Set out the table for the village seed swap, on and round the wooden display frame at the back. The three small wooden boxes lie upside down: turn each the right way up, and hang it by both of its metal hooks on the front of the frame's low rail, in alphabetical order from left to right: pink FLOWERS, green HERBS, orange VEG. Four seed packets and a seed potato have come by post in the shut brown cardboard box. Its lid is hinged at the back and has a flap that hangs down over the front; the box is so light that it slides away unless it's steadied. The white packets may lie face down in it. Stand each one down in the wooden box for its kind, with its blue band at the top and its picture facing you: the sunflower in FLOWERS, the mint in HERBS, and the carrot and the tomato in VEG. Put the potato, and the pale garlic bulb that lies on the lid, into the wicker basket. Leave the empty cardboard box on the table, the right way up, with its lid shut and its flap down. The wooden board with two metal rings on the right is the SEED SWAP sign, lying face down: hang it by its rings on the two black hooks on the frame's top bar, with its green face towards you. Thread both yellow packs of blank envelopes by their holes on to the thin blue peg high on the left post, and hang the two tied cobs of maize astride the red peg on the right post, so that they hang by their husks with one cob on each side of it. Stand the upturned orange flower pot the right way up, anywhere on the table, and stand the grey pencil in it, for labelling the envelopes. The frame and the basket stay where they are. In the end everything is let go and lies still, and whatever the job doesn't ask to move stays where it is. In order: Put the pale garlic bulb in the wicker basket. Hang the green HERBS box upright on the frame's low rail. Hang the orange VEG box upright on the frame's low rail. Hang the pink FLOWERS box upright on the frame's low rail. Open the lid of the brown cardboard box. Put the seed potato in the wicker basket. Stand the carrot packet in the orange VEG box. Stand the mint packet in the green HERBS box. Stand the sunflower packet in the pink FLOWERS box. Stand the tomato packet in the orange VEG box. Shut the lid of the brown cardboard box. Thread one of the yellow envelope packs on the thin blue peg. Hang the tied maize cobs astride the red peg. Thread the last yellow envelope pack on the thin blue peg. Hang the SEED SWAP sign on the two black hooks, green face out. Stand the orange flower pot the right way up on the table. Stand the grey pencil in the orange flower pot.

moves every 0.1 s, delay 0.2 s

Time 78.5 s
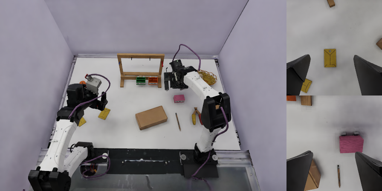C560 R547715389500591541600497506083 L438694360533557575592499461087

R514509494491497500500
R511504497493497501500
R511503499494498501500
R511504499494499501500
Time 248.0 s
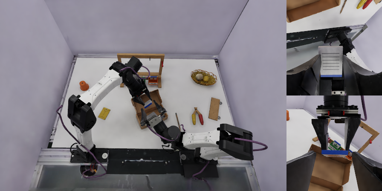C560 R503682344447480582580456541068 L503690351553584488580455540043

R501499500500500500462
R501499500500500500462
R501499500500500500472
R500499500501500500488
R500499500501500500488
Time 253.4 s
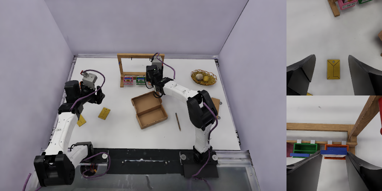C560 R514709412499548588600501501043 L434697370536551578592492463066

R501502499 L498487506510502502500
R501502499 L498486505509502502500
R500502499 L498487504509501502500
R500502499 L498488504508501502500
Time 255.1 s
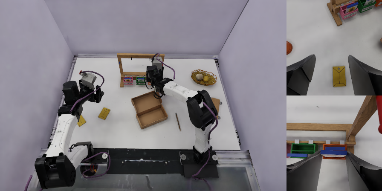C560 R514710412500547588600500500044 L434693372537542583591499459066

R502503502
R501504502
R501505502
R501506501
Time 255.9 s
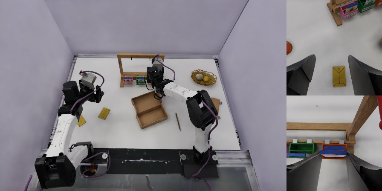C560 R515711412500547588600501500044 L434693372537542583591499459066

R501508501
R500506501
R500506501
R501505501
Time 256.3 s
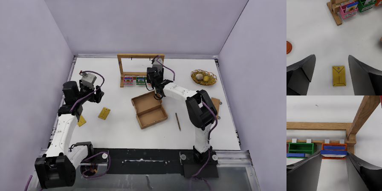C560 R515712412500547589600501500044 L434694372537542583591499459066

R501505501
R501505500
R500503500
hold
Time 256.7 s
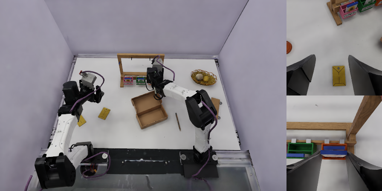C560 R515713412500547588600501499044 L434694372537542583591499459066

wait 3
R499501500
R499503500
R499504500
R499505500
R499507500
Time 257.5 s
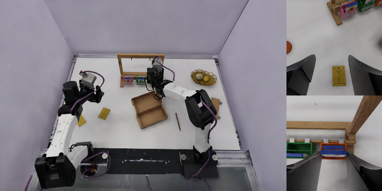C560 R515714413500547588600500499044 L434694372537542583591499459066

R499507500
R499508500
R499509499
R499509500
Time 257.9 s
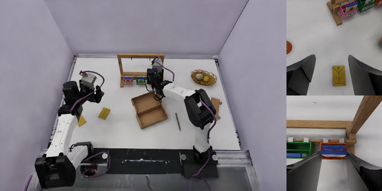C560 R515716413501547588600500499044 L434694372537542583591499459066

R499509500
R499507500
R499505500
R499502500
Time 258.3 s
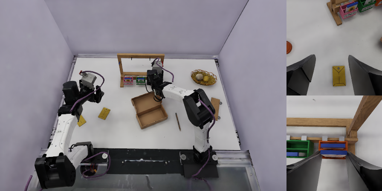C560 R515719412501548588600500499044 L434693372537542583591499459066

hold
hold
hold
hold
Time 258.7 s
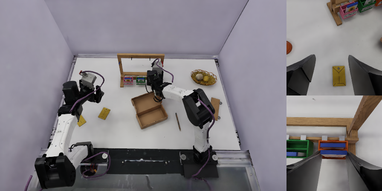C560 R515719412500547588600500500044 L434693372537542583591499459066

hold
hold
R499500500500500500514 L506504502499501500500
R499500500499500500514 L512507504498503500500
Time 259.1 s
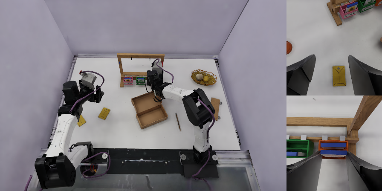C560 R515719412500547588600500500044 L434693372537542583591499459066

R500500500500500500512 L524514507495506499486
L533520511492508499486
R500499500 L538522514491509499490
L526514512495505500500
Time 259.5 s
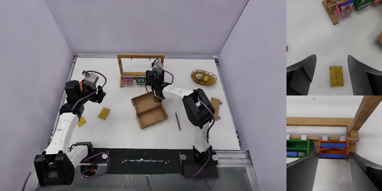C560 R515719412500547588600500500056 L438696373542545579589497455058

R500495499 L525513513496504500488
R500490497 L527513513496505500488
R500486496 L535517516494507499491
R500485496 L528516513494505499500
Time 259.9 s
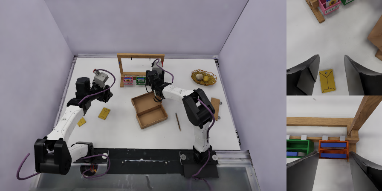C560 R515719412500547588600500500056 L448702375549552570584492447046

R500477494 L528516512494505499489
R499467492 L530515513494506499489
R499458491 L538517515493509499492
R498456493503500502500 L531516511494507499500
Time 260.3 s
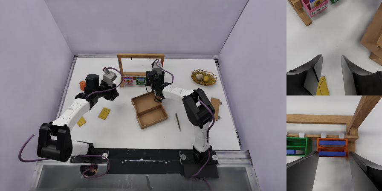C560 R516721411501549587600499500056 L458708378555557561580486441035

R503456490503500502500 L531518508494508499488
R507459487503499502500 L534517507493509498488
R512462482502498502500 L542519510492511497491
R511469483502498501500 L535517507493509497500
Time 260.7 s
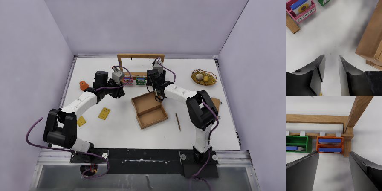C560 R517715409501550587600498500056 L467713382559561553575482436025

R518480477500496500500 L534519504492509498489
R525488473499495499500 L535519503491510498489
R533492468498494499500 L542521506490512498492
R525486477500495500500 L533521500490510498500
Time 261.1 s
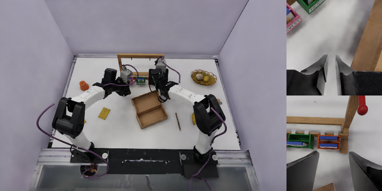C560 R520708404498549587600499502056 L478718386564563543569477431013

R523482478501494502500 L527522495489509499500
R523485475501493501500 L523520494489508499500
R530491468500492500500 L527518498490509499500
R530490465500492500500 L524517495491508499491
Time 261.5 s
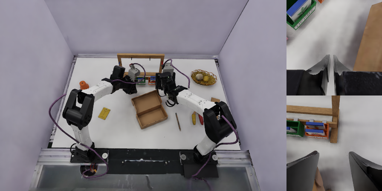C560 R530707397495551586600499506056 L487723390568565533562472427009

R526491464501491501500 L517516490491506500491
R520494466500491501500 L509513488493504500500
R514503462499490500500 L506509490494503500500
R509508460498489500500 L504508491495503500500
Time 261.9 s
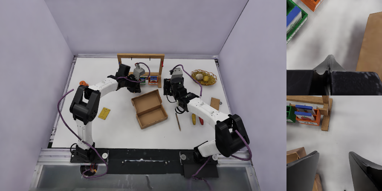C560 R540706386490551585599499512056 L494726391571566526558468425000

R506510463498490499500 L504508491496502500500
R500512463498491499489 L503508490496502500500
R496515463498491499489 L503508490496502500500
R493519462498492499491 L502508491496502500500
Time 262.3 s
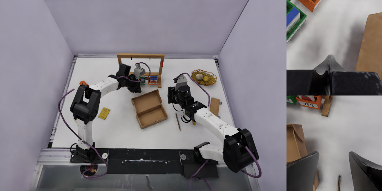C560 R543709375483552583598499520055 L494726391571566525557467425000

R487521460498491500491 L501508492496501500500
R484519463498491500492 L499507494497501501500
R484517466499493501495 L499505496
R487512474500495501500 L499503497
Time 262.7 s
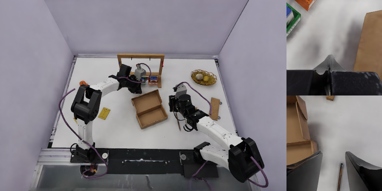C560 R543716364478555580596498528041 L495727390572566523556465425000

R490509479500498502495 L499502498
R493505485501500502495 L499502499
R494504487 L499502499
R495502490502501502500
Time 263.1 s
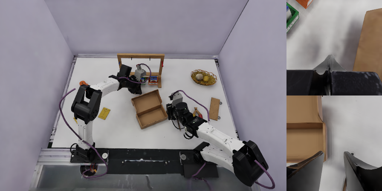C560 R538721355472558576593498536035 L495727389571567522556465425000

R496501492502501502500
R497500494502501502500
R497499494502501502500
R497500494502501502500
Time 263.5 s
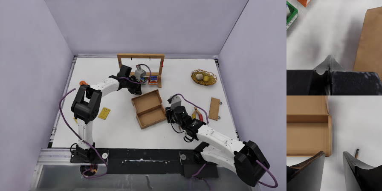C560 R537724352470559575593498538034 L495728389571567521556464425000

R496500494502501502500
R497499496502502502500
R498497498503502502500
R499495500503502502500
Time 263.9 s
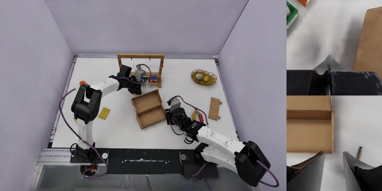C560 R536725349469559575592498539034 L495728389571567521556464425000

R500496500503502502500
R500495500502502502500
R500496500502502502500
R499496500502502502500
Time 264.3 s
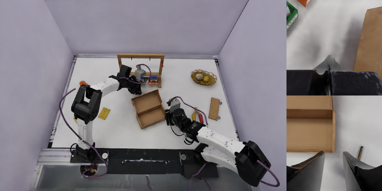C560 R536725349469558575592499539034 L495728389571567521556464425000

hold
hold
hold
hold
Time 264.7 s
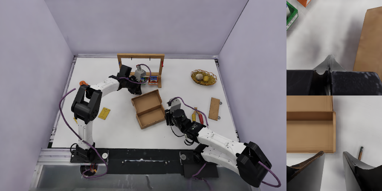C560 R536724349469556577593499538034 L495728389571567521556464425000

hold
R498503504 L500504498
R497505508 L501509495500499500500
R494509513500498499500 L501515492500498500500
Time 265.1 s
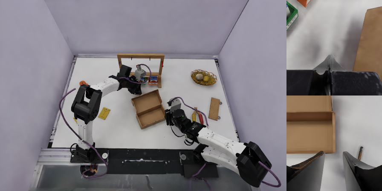C560 R536724349470556577593499537034 L495728389571567521556464425000

R493512517 L503516491
R492511520 L504510496502497499500
R490508521501496501500 L504504501503496499500
R489502518502496502500 L503498506504496499500
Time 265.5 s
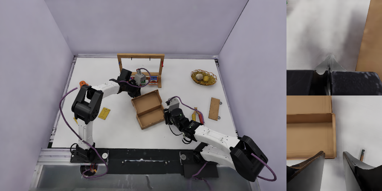C560 R535728352471558577593498536034 L495734384571568519556463426000

R489498514502496502500 L502496508504496499500
R491495510502496502500 L502495507503497499500
R492494508502496502500 L501494507503497499500
R494493507501496502466 L501495506502497500500
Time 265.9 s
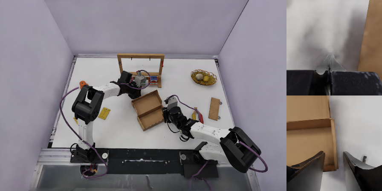C560 R534731355471558576593498537034 L495736383571568520556463426000

R495495506501497501466 L501495506502497500500
R496496505500497500480 L501495505502497500500
R496496505 L501495503
R496496505 L501496501
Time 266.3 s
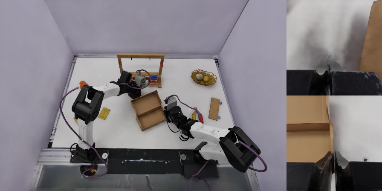C560 R533731356469557576592499538003 L495735384571567522557464426000

R497496505 L501496499
R497496504 L503493494
R497496503 L505490489
R497496503 L506485486500502500500
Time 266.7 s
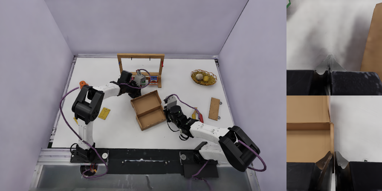C560 R533731356468557576592498540002 L495735386570567524559465427000

R498496502 L507482484501503500500
R498496502 L507480484502505501500
R499496502 L503480484502506502500
R499496502 L502476484507509505500
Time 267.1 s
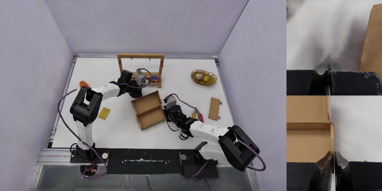C560 R532731357468558575592498540002 L497730384571566525558466425000

R499497501 L501471484512513507500
R500498501 L503466481517517508500
L504463479520519508500
L506465477521519508500
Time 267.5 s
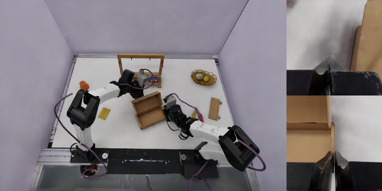C560 R532730357468557575591499540002 L499724379572566523552472419000

L506468475521518508500
L507477472519516508500
L506486469516513508500
R501500499500501500520 L502495476511509507500
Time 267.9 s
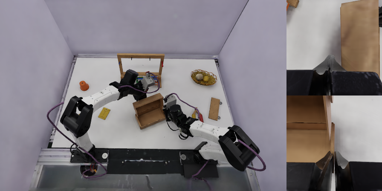C560 R532730357467557575592499540002 L504712371573565523537491407000

R501500499500501500520 L500500485507506506500
R504496493500500500518 L496502494505503505500
R507492487 L495503497504501504500
R515487477 L496502496504502503500
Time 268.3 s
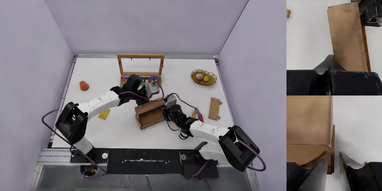C560 R531729357467556576592500540020 L507709363573565522527502404000

R523489468497500497500 L498500495504502502500
R537501472493501494500 L500499494505503502500
R547515479489501491500 L502499492506503502500
R550529485485500489500 L502498492506504502500
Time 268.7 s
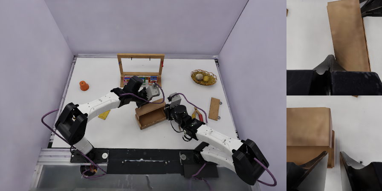C560 R533717355464547581592503539022 L507710361571567522525504403000

R548537484477500488514 L506501485508504502500
R540536481472500489514 L510503479509505501500
R536532481468501491521 L512509474508504501500
R534524484468502493512 L514513475507503500500
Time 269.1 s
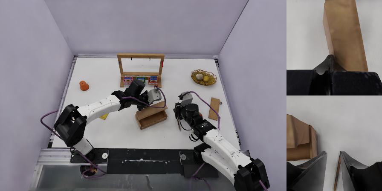C560 R550717356475553581596502529030 L509711355571568521521508403000

R534522483468503494519 L512516484506500499500
R534522480467504495512 L511519488505498498500
R534521479467504496519 L509516496504497497500
R534520479467505497512 L508514501504496497500
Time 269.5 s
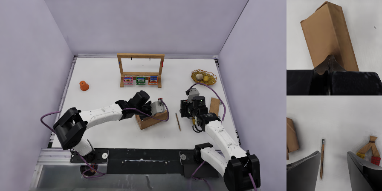C560 R563721356487572568598502517053 L512718344570569518514511402000

R534519479467506497519 L507513505503497497500
R533518478466506498512 L507516505503497498500
R531516478468505498517 L505517504
R530514477470505498510 L504515504
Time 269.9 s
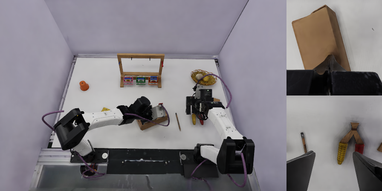C560 R575724356497587548600501504075 L514722341571567521516513402000

R520512476475503499509 L503509505
R512509476480501499500 L503505506
R503507477485499500500 L502505506
R500505479488498501500 L501506505
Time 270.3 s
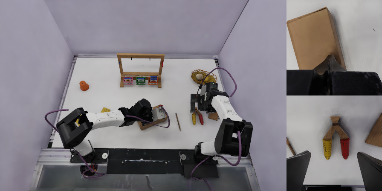C560 R585726356502595530600500495089 L514725341571567522517514402000

R499505482490497501500 L500506505
R499505483490497501500 L500507505
R498505484491497501500 L500499504
R498505484491497501500 L499490503
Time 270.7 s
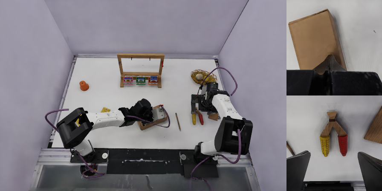C560 R585727354503596526600499494090 L515725341572566522517515403000

R498505486492498501500 L491476504499496501500
R498503489494498501500 L483465505497493502500
R499502493496499501500 L469466507495488503500
R499500497 L460471509495485502500
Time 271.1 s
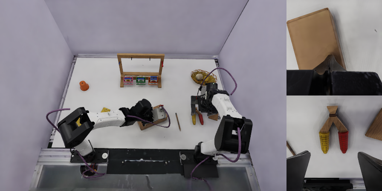C560 R585728351502598521600499496090 L514725341570568522518514403000

L456484510494484503500
L451497508492483506500
L447505504490482508500
L450506502490483508500
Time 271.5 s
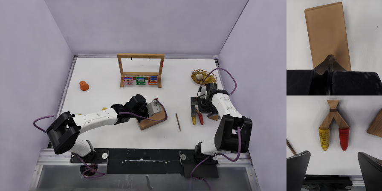C560 R585728350501598518600499497090 L506717344567569529529511405000

L448504503491482507500
L448503503491482506500
L450503503492483506500
L449505502491483506514
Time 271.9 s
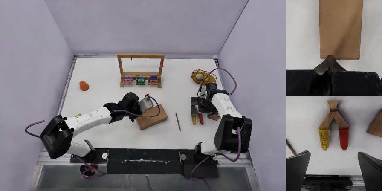C560 R585728350501598518600499497090 L492718346558575533544506410000

L449506501491483506508
L451507500491484506506
L450509500491484506513
L450509500491484506516
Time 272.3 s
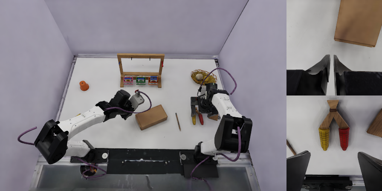C560 R585728350501598518600499497090 L479720349548579537559502419008

L452510499491484506513
L451510498490484506520
L452511498490484506519
L453511497491485506513
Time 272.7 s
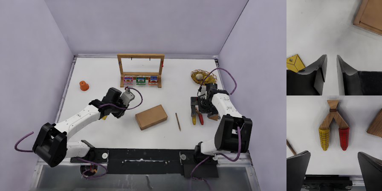C560 R585728350501598518600499497090 L465723351538584539572500430024

L452513497491485506519
L455514495490486506518
L457513496491487506513
L467511494492491505500
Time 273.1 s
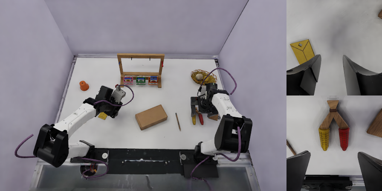C560 R585728350501598518600499497090 L452726353528588539583498444051

L472510493492493505514
L476509493493495504514
L477509493493495504510
L479507493494496503500
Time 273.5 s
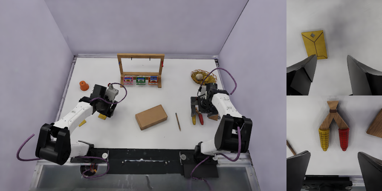C560 R585728350501598518600499497090 L443728354521590538589499454066

L482506493494497503500
L484505493494497503500
L486505492494498503500
L486504493494498503500
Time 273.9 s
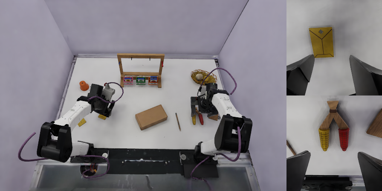C560 R585728350501598518600499497090 L439730355517591536591499459071

L485503494495498503500
L488502494496498502500
L491501494496499502500
L494500494497500502500
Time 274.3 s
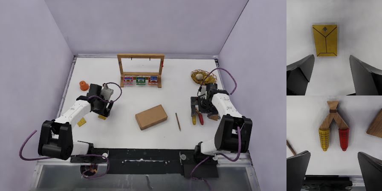C560 R585728350501598518600499497090 L436731355515593535593499462071

L494500494497500502500
L494500494497500501500
L495499494497500501500
L495499494497501501500
